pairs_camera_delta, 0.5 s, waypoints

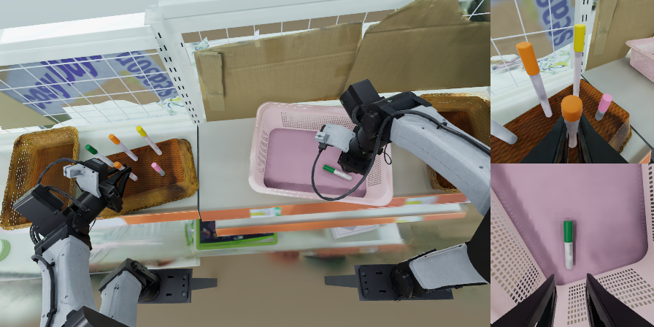R 260 -1 709, 2 35 93, 46 -83 30, 33. L -293 17 684, 42 -67 61, 91 35 -24, 12. Camera 760, -7 -38 -92

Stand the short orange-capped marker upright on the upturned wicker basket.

R: position x=+12 y=+12 z=+8 rotation rx=-2.0 ry=+2.1 rz=-1.2 grip=+1 | L: position x=+0 y=+0 z=+0 rotation rx=+0.2 ry=-0.1 rz=+0.1 grip=-12
